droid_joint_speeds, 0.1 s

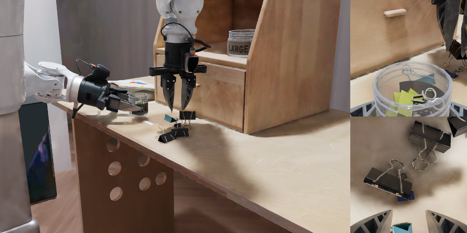R joints 17 -82 -55 -83 -87 -40 -20, 418 -48 49, 0 0 -100, -97 26 0, 28. L joints 112 -74 -85 -99 -4 -3 -36, 381 73 35, 69 -68 -26, -70 -71 0, 50. Camera -197 -792 323, 61 74 -29, 77 -64 -1

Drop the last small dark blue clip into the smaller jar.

[-0.08, -0.02, -0.02, 0.06, 0.00, 0.03, 0.02, 0.68, 0.00, 0.00, 0.00, 0.00, 0.00, 0.00, 0.00, 0.90]
